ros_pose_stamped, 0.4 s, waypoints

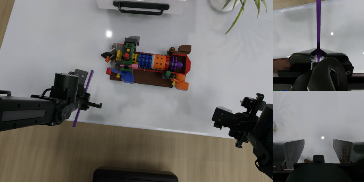R 320 -311 152, 55 -10 -83, -82 14 -56, 58. L 340 217 75, 33 -3 -94, 18 98 3, 6. Camera 207 12 773, 24 2 -97, 7 -100 0
right_pose: {position: {x: 0.3203, y: -0.3111, z: 0.1522}, orientation: {x: -0.616, y: 0.731, z: -0.225, w: 0.189}}
right_gripper: {position: 0.0576}
left_pose: {position: {x: 0.3405, y: 0.2170, z: 0.0753}, orientation: {x: 0.092, y: 0.981, z: 0.001, w: 0.170}}
left_gripper: {position: 0.0056}

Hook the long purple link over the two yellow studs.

right_pose: {position: {x: 0.3201, y: -0.3111, z: 0.1521}, orientation: {x: -0.617, y: 0.730, z: -0.225, w: 0.189}}
right_gripper: {position: 0.0586}
left_pose: {position: {x: 0.3151, y: 0.1708, z: 0.1102}, orientation: {x: 0.363, y: 0.918, z: -0.057, w: 0.152}}
left_gripper: {position: 0.0000}
